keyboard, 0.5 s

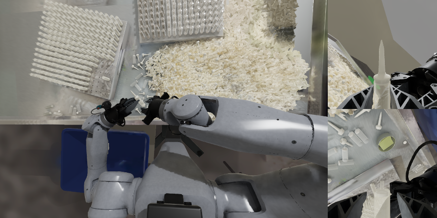R -118 477 -8, -70 71 9, -52 -42 -74, 33. L -141 466 10, 85 -17 50, 22 -74 -63, 17. Camera 713, -7 100 -5, 100 7 0

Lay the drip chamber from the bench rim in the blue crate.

R> d12 r8 z4 L> x17
